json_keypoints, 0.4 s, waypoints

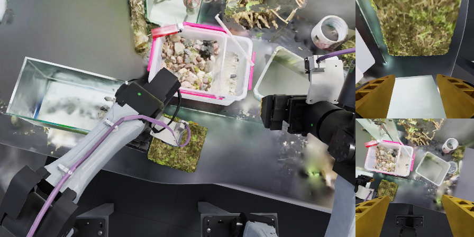R 272 -270 313, 49 1 -87, 2 -100 0, 93. L 268 26 74, 0 0 -100, -94 33 0, 75. Camera 134 -9 863, 20 -6 -98, -1 -100 6
{"right": {"points": [213.8, -271.3, 417.8, 271.4, -213.5, 313.2, 273.4, -326.5, 312.9]}, "left": {"points": [268.5, 26.0, 193.7, 223.6, 42.1, 73.9, 312.7, 10.7, 73.5]}}

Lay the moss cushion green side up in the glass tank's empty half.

{"right": {"points": [213.7, -271.3, 417.8, 271.3, -213.5, 313.3, 273.3, -326.5, 313.0]}, "left": {"points": [267.2, 26.0, 182.7, 222.2, 42.6, 62.8, 312.1, 10.5, 62.6]}}
